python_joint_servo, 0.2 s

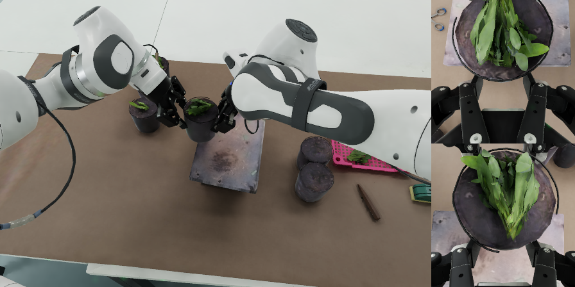R joints 9 10 29 -108 22 134 -62, 495 55 203, 3 47 -88, 100 -5 0, 56. L joints -20 -4 -3 -122 -36 121 92, 501 140 199, -3 -50 -86, -100 5 1, 56. Camera -10 5 864, 54 6 -84, 9 -100 -1
right.servo_j([0.156, 0.171, 0.511, -1.891, 0.387, 2.347, -1.090])
right.gripper.move(0.056)
left.servo_j([-0.342, -0.068, -0.044, -2.121, -0.622, 2.115, 1.611])
left.gripper.move(0.056)

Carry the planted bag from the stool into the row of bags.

right.servo_j([0.245, 0.281, 0.527, -1.759, 0.306, 2.379, -0.963])
left.servo_j([-0.322, -0.126, -0.022, -2.156, -0.601, 2.087, 1.634])
